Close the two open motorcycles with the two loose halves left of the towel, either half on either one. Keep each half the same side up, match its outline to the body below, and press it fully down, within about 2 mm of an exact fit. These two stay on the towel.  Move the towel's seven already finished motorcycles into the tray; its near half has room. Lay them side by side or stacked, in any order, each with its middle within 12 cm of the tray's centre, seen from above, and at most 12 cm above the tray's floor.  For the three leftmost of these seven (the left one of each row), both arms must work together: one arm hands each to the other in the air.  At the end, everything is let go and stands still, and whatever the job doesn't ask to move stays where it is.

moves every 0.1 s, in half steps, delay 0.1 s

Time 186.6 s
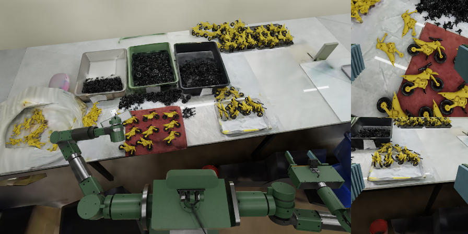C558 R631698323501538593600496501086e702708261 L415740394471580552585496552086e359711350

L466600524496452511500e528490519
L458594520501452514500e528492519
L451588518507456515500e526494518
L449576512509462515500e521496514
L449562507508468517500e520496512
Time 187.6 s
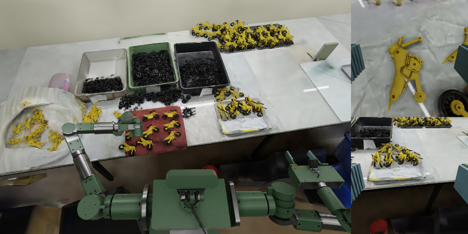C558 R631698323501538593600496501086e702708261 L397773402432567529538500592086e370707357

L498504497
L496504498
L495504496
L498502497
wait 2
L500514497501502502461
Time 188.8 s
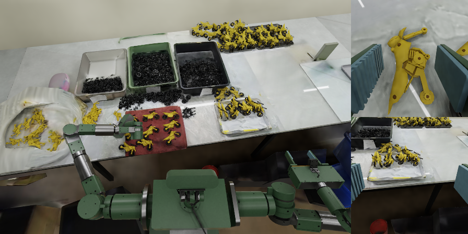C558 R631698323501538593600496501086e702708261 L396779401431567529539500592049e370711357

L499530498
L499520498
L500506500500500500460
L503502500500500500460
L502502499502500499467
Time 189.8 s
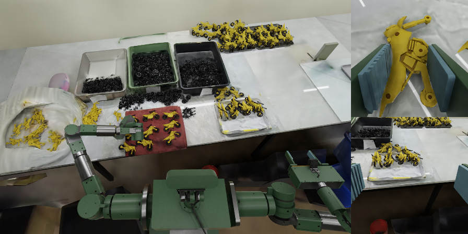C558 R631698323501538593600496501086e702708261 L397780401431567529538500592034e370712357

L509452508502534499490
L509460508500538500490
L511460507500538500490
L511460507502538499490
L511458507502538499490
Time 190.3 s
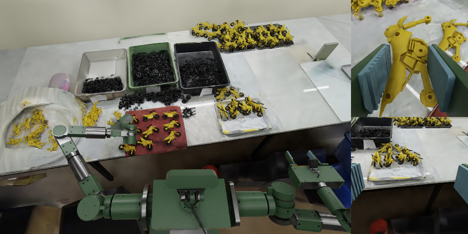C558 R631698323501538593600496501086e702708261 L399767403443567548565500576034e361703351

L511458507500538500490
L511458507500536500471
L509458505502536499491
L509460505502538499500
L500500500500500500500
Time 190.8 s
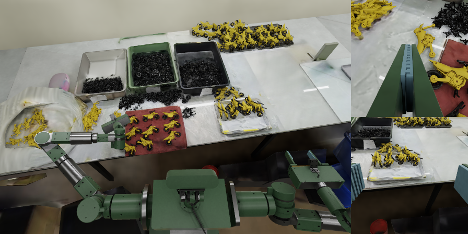C558 R631698323501538593600496501086e702708261 L402758404461567563586501552000e350699341

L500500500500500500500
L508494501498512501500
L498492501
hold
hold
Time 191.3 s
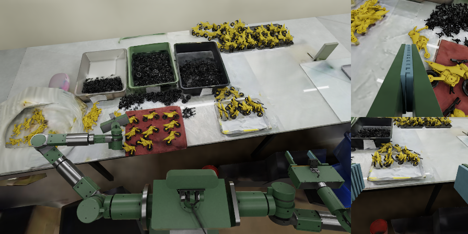C558 R631698323501538593600496501086e702708261 L403755405466567567589500545000e347699338

L500500500500500500540
L500500500500500500540
L500500500500500500534
L500500500500500500514
hold
hold
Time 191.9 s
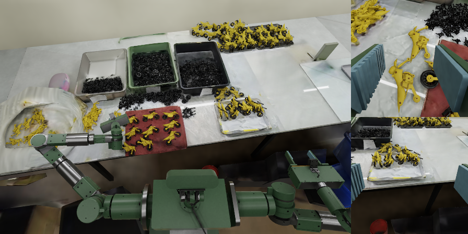C558 R631698323501538593600496501086e702708261 L403755405466567567589500545046e348699338

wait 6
L502512499500496500500e506500508
L499542496499486498500e521504524
L497572492497476500500e539508540
L494584489498472501500e548510549
L495574486501476502500e547512544
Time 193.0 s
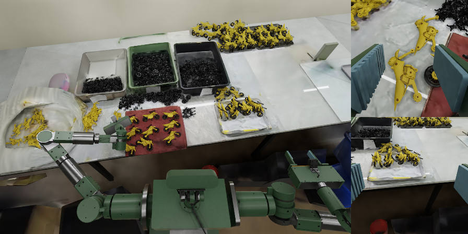C558 R631698323501538593600496501086e702708261 L402766404459568561583499556046e352699343

L495548491501484502500e532508528
L499520496e514504512
L500504500
hold
hold
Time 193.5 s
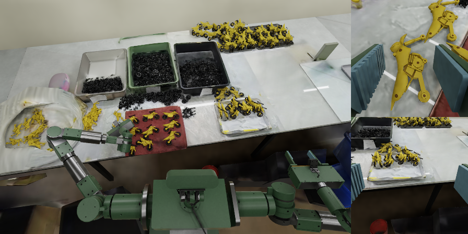C558 R631698323501538593600496501086e702708261 L402774402452567557577500564046e358701349

hold
L500512500
L501524502
L501524502
L501524502
L500528500
L499530498
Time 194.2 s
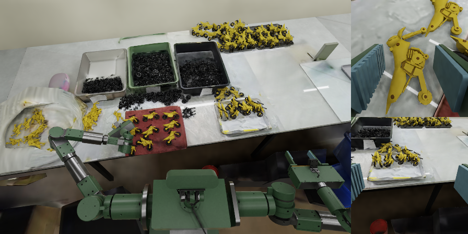C558 R631698323501538593600496501086e702708261 L402779403452567557576500564046e359704350

L500526500
L500514500500502500460
L502504499500502500460
L500502500500500500467
L500500500500500500467
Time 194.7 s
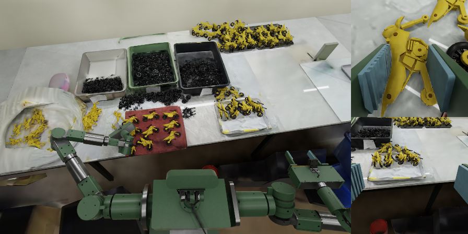C558 R631698323501538593600496501086e702708261 L402783403453567557577499564034e359707350

L500500500500500500467
L500466500
L500430500
L506428505501516502490
L512442509501532502490
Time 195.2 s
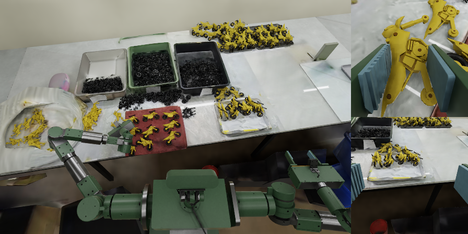C558 R631698323501538593600496501086e702708261 L402775403454567558579500562034e357702348

L513448510502538499490
L515446509502538499490
L513446507502536499490
L512448509502536499490e444500432
L512448509502538499490e446504431
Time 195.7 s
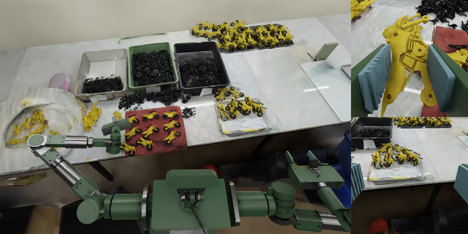C558 R631698323501538593600496501086e702708261 L406763405474567570594501535034e346696336

L513448507499538498490
L513446507499536498490
L512446509502536499490
L513446507502536499490
L513446507500536497490
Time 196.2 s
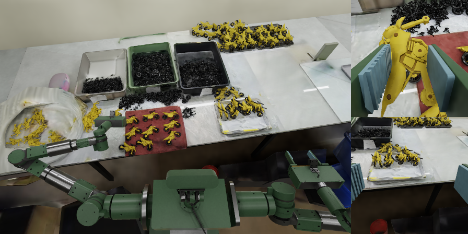C558 R631698323501538593600496501086e702708261 L410748407503567574600502495033e334696317

L513446507500538497490e478506452
L513446507502538499490
L508470504500520497490
L501490502
hold
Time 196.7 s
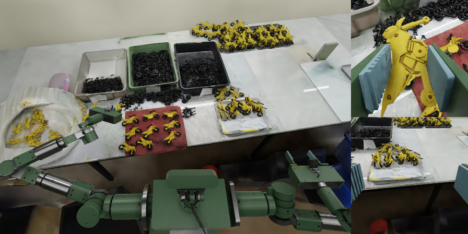C558 R631698323501538593600496501086e702708261 L413737408523567571595501468033e329696308

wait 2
L501500502e501500502
L501506504500502503490e502498506
L502514506496506505490e503498510
L506522508492510506490e507500515
L507528509491512507490e509500521
L510532513491516507490e510500523
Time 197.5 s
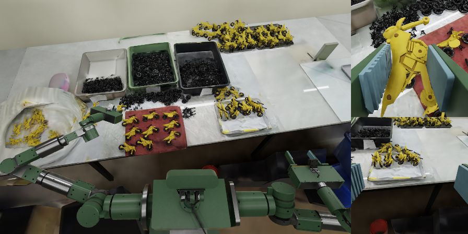C558 R631698323501538593600496501086e702708261 L414741410524570567593503463033e330696310

L513538513491518507490e511502527
L517540515489520509490e515504532
L521542514488524507490e517506535
L524544514488526504490e518508536
L529546515490526503490e520510538
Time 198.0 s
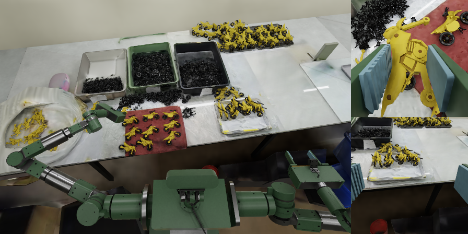C558 R631698323501538593600496501086e702708261 L418750413529577556585506447033e333696317

L534546514490528503490e522512541
L538544513490530500490e523514543
L541542514493530498490e524518540
L544540514496530495490e524522540
L547538514497530492490e525524539
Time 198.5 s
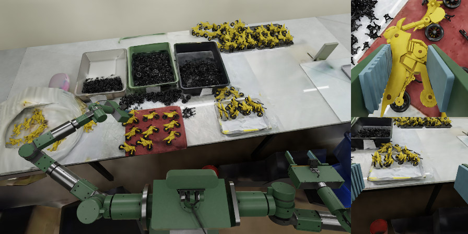C558 R631698323501538593600496501086e702708261 L428762417543582539565502424033e339700328

L549536515498528491490e526524540
L551534513500526490490e527526538
L549530515501524489490e527528535
L549528515501522489490e526528533
L547524514503520488490e525528529
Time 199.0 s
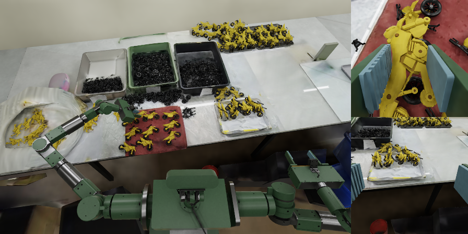C558 R631698323501538593600496501086e702708261 L439770421556578527546498411033e345706336

L543520512505518486490e522528526
L538518513505516486490e520526522
L534516511504512489490e520524520
L529512511504510492490e517522515
L523510507504508492490e513518513
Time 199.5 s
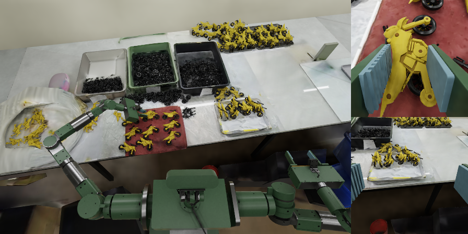C558 R631698323501538593600496501086e702708261 L450774425569569520530498405033e351713343

L518508506504506495490e509512508
L510504503e505506504
L504502502e501502502
hold
hold
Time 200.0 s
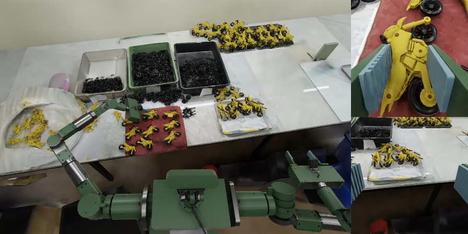C558 R631698323501538593600496501086e702708261 L453776426572567519526499403033e353715345

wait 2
L503504498499498498490
L505508496499496498490
L503508498
L502508499
L500508500
L500508500
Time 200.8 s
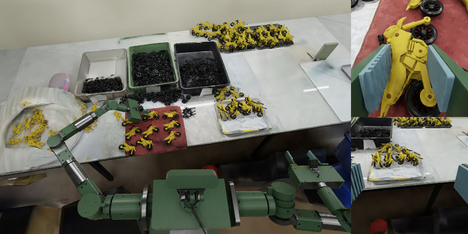C558 R631698323501538593600496501086e702708261 L454777426572566520528498404033e353716344

L500508500
L500508500
L500506500
L500506500
L500506500
